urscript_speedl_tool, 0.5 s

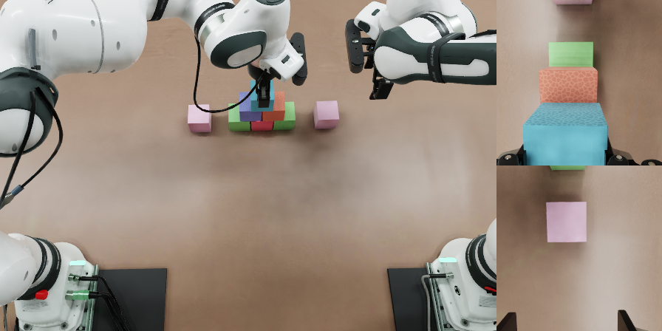R 305 847 540, 0 100 0, -3 0 100, 89. L 27 872 523, 0 100 0, 2 0 -100, 59. Camera 1029, -1 94 35, 100 1 0

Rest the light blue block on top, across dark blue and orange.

speedl(in_tool([0.002, 0.003, -0.002, 0.00, 0.00, 0.00]), a=5) # right
rq_move(0) # right
speedl(in_tool([0.000, -0.001, 0.000, 0.00, 0.00, 0.00]), a=5) # left
rq_move(202) # left
